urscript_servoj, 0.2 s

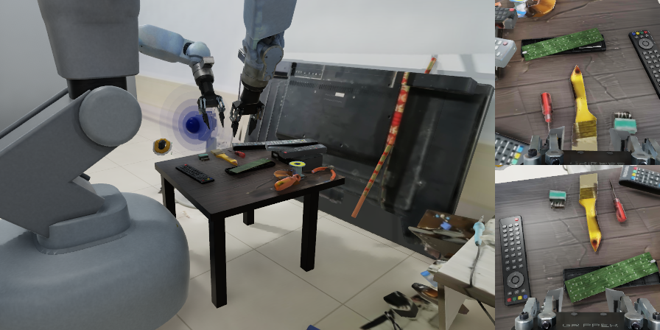R joints 32 42 -98 106 57 -24 -18, 382 -83 143, 5 44 -90, 99 -11 0, 48. L joints 20 -38 30 -80 -12 2 66, 427 179 105, -7 -58 -81, -99 13 -1, 52. Camera -199 -1060 448, 49 80 -34, 85 -52 0
servoj([0.5518, 0.7317, -1.7117, 1.8530, 0.9891, -0.4144, -0.3148]) # right
rq_move(136) # right
servoj([0.3439, -0.6554, 0.5214, -1.3920, -0.2104, 0.0350, 1.1515]) # left
rq_move(127) # left

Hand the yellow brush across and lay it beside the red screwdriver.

halt
